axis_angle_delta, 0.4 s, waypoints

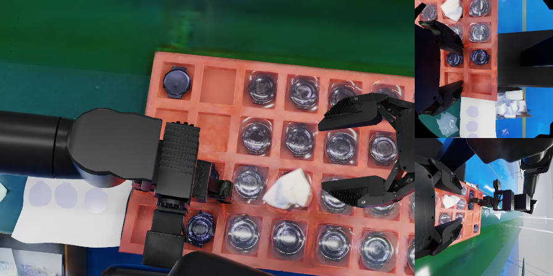R 312 -102 136, -11 85 -51, 99 11 -2, 73. L 263 84 -17, -1 -1 -100, 5 100 -1, 78. Camera 149 37 906, 22 2 -98, 10 -100 0

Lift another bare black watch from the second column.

right position: 0.0 0.0 0.0; rotation: 0.75 0.56 -0.35 0.1; gripper: 7.3
left position: 0.7 0.4 0.8; rotation: 0.32 -0.60 0.73 1.5; gripper: 7.6
